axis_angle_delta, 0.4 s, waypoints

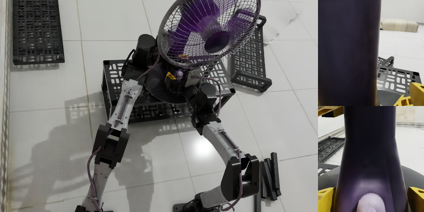R 489 -133 297, 95 29 -9, 30 -95 2, 75. L 532 -116 390, 40 -92 -1, -92 -40 3, 82. Camera -112 217 1093, 47 -26 -84, -13 -96 23

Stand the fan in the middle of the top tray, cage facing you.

right position: -0.3 -0.4 -1.4; rotation: 0.32 0.95 -0.04 1.6; gripper: 3.4
left position: 0.4 0.2 -1.2; rotation: 0.71 -0.35 -0.61 0.9; gripper: 4.1
